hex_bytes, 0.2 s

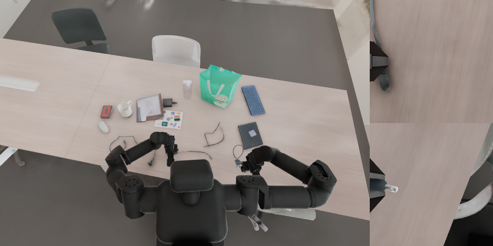R 368 1243 238, -1 100 -3, -99 -1 -17, 17. L -103 1324 371, 0 100 0, -100 0 -2, 0. Camera 1342, -1 91 42, 100 1 0

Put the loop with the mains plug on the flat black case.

61B6507AF8007F0896FFF800800800800800800FFF
